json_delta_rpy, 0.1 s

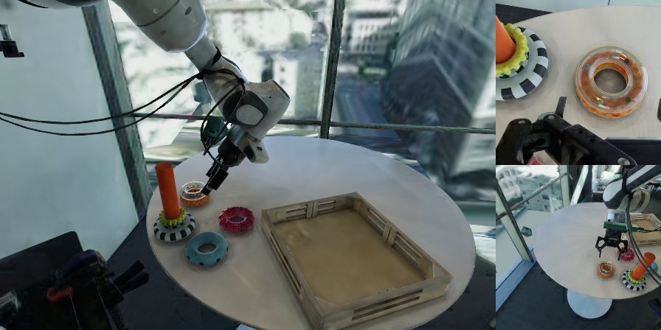R 538 190 59, -46 40 -79, 64 77 1, 88. Camera 206 -425 495, 55 69 -48, 78 -63 -1

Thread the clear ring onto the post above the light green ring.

{}
